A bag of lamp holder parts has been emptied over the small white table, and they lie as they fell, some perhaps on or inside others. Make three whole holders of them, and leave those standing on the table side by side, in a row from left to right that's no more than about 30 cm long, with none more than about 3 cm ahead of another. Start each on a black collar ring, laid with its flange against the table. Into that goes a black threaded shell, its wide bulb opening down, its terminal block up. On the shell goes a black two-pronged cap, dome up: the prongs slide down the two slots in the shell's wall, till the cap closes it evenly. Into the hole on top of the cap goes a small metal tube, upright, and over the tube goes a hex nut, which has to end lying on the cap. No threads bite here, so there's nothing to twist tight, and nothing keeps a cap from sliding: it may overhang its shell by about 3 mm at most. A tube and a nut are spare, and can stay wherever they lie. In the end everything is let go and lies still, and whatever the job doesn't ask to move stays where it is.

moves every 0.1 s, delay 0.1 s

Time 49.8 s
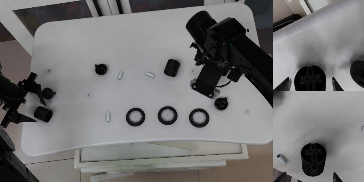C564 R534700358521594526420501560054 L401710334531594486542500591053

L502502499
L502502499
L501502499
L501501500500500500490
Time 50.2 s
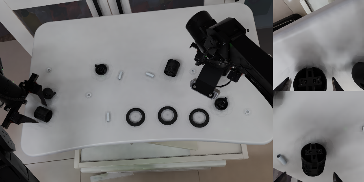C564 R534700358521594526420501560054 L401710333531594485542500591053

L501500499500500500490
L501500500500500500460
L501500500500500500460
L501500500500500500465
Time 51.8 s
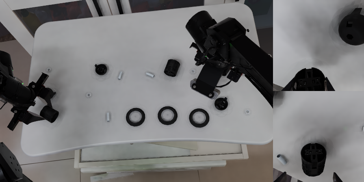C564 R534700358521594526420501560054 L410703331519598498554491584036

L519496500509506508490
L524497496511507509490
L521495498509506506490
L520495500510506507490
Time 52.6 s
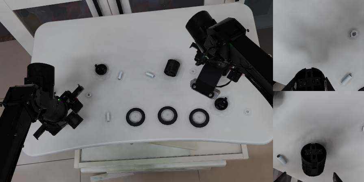C564 R534700358521594526420501560054 L429700325502598521573485567036

L521497499509505507490
L520497501510505507490
L525497499513507510490
L520496499510505507490
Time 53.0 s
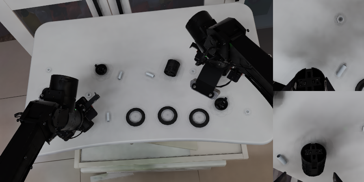C564 R534700358521594526420501560054 L438699323496595531580485557036

L519496501511504507490
L526497499513506509490
L532496498515510510490
L529495500516509510490
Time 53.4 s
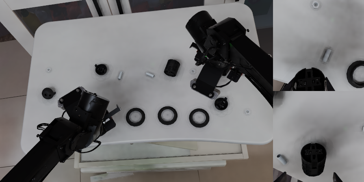C564 R534700358521594526420501560054 L449699320492589544588486545036

L526495501516509510490
L525495500516509509490
L522495501516509510490
L521495501516509510490
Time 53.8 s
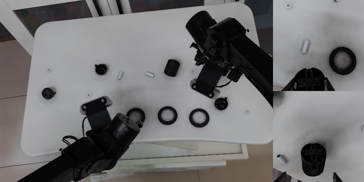C564 R534700358521594526420501560054 L460698317490577563596491526036

L519495502516509510490
L517495502516509509490
L510495503512505506490
L509495504511505506490
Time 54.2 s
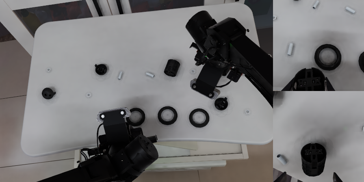C564 R534700358521594526420501560054 L466698316492566574599497514036

L509495503511506506490
L510496502510506506490
L506496503508503504490
L504498502507503504490
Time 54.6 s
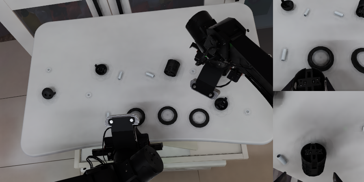C564 R534700358521594526420501560054 L470698315495557582600502505036

L503500501506504506490
L504501500506504506490
L504501500507504506490
L503499501505502504490
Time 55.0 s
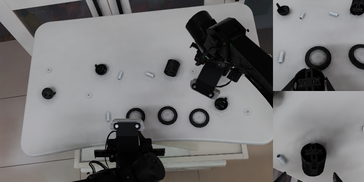C564 R534700358521594526420501560054 L471699314496553585600508499036

L501497502504500502490
L500496503
L500496503
L500497503
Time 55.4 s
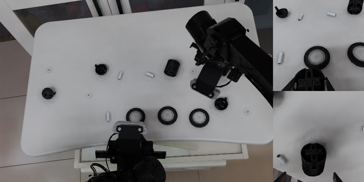C564 R534700358521594526420501560054 L471700314497551586599510497036

L500497503
L500497502
L500498501
hold
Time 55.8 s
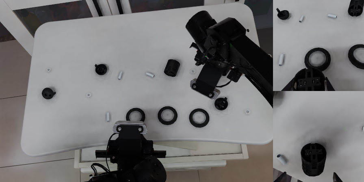C564 R534700358521594526420501560054 L471699314496550587599511499036

hold
hold
L502499503
L502499506501501499490
L502499509
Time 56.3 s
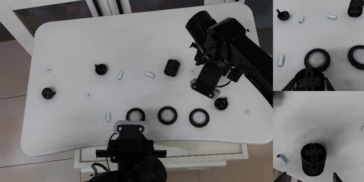C564 R534700358521594526420501560054 L472699315496549587599510499036

L502501509
L502502505
L502503505
L501503507
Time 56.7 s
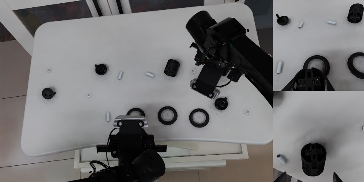C564 R534700358521594526420501560054 L472698318496548588599510499036

L502503505
L502503506
L502503508
L502502506
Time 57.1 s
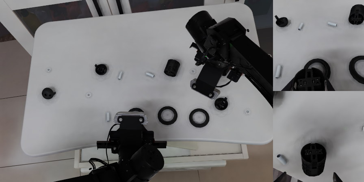C564 R534700358521594526420501560054 L472698321496548588599510499036

L503502506
L503502508
L503502506
L503501506
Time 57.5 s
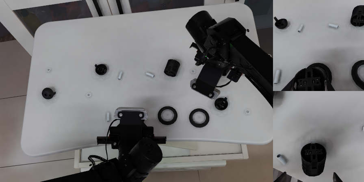C564 R534700358521594526420501560054 L471699324496548587599511499036

L503501508
L503502510
L504502510
L504502506
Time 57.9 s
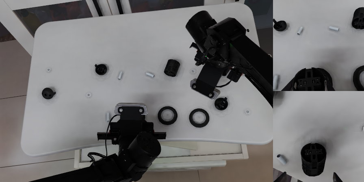C564 R534700358521594526420501560054 L471699326495549587599511499036

L504502506500502498490
L503503508500502497490
L502506508
L502509506
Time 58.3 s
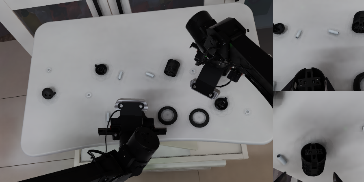C564 R534700358521594526420501560054 L472700330496548588600509499036

L502509502499501500490
L502508500
L501507499
L500506499
